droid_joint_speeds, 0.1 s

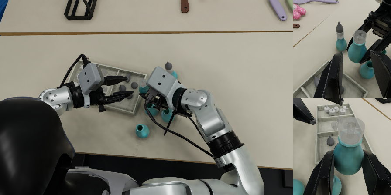R joints -22 -47 12 -18 35 26 43, 283 -71 87, 41 84 -36, 90 -44 -1, 29. L joints -41 29 -16 -36 -29 62 -29, 274 -29 132, 37 -85 -38, -92 -40 0, 32. Camera -8 -203 742, 37 18 -91, 4 -98 -18

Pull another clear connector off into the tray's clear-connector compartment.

[0.00, 0.00, 0.00, 0.00, 0.00, 0.00, 0.00, 1.00, -0.30, -0.33, -0.22, 0.42, 0.11, -0.06, 0.10, 0.60]
